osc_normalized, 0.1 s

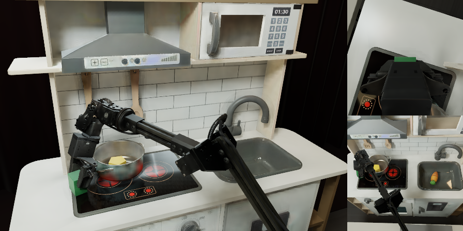R 377 280 37, -10 37 -92, 97 25 0, 35. Camera -182 318 407, 84 -39 -39, -41 -91 2

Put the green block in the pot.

[0.003, -0.006, 0.060, -0.003, 0.008, -0.008, 1.00]
